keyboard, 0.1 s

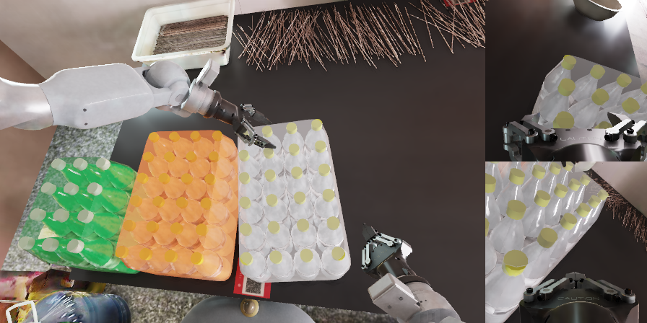R 131 658 161, -12 63 77, 74 -46 49, 0. L -53 641 403, 74 66 -17, 9 -35 -93, 101. Camera 858, -18 87 46, 98 21 0

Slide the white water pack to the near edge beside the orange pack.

R> d17 r2 w9 i1 e1 l1 L> a1 r1 w4 i1 q1
